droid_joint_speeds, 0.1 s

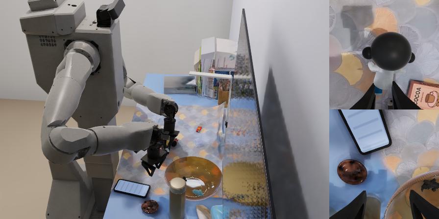R joints -50 -83 83 127 30 10 67, 340 -334 138, 1 0 -100, 51 86 0, 55. L joints 11 18 -45 -106 -52 42 87, 378 -79 56, -6 -34 -94, -99 14 1, 20. Camera 497 -1544 1304, -7 82 -56, 100 9 0

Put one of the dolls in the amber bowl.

[0.00, 0.00, 0.00, 0.00, 0.00, 0.00, 0.00, 0.38, 0.00, -0.01, 0.01, 0.03, 0.01, -0.02, -0.01, 1.00]
